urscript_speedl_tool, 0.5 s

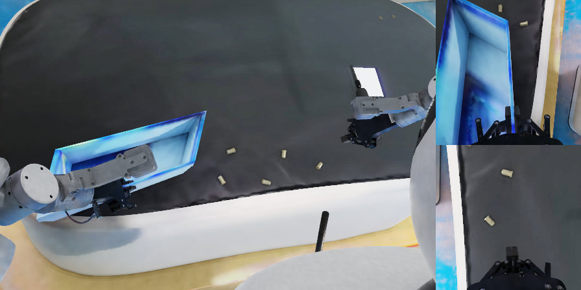R 459 660 563, -41 90 13, -23 -24 94, 0. L -51 667 373, 50 70 51, 46 29 -84, 3. Camera 1522, 16 79 59, 98 -19 0

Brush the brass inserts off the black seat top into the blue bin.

speedl(in_tool([0.000, -0.001, 0.001, 0.00, 0.00, 0.00]), a=5) # right
rq_move(253) # right
speedl(in_tool([0.078, 0.096, 0.041, -0.19, -0.01, -0.03]), a=5) # left
rq_move(255) # left
